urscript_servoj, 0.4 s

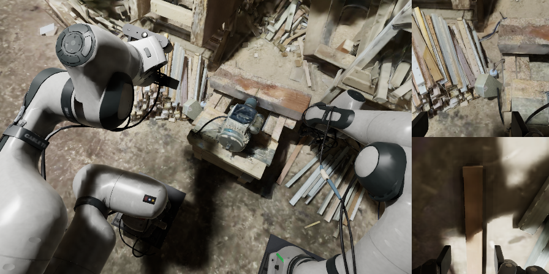R joints 5 45 1 -107 5 139 11, 556 -240 62, -22 4 -97, -18 -98 0, 51. L joints 9 -64 3 -163 -2 126 10, 344 367 511, 46 1 -89, 1 -100 0, 89. Camera 46 79 1093, 30 13 -95, 41 -91 0
servoj([0.0796, 0.7857, 0.0206, -1.8705, 0.0813, 2.4309, 0.1993]) # right
rq_move(109) # right
servoj([0.1489, -1.1084, 0.0568, -2.8472, -0.0292, 2.2073, 0.1764]) # left
rq_move(0) # left

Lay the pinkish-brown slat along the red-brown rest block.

servoj([0.0810, 0.8131, 0.0216, -1.8674, 0.0808, 2.4549, 0.1981]) # right
rq_move(107) # right
